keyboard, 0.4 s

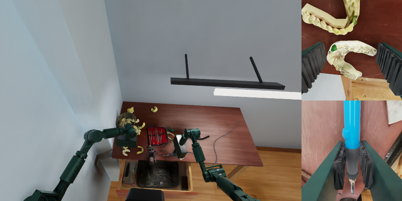R 207 1233 563, -16 99 -2, 18 0 -98, 17. L -188 1229 592, -12 99 -10, 99 11 -7, 61. Camera 1253, 1 73 68, 100 -1 0

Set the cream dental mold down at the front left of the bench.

R> a1 r3 w2 z23 L> r4 w3 z19
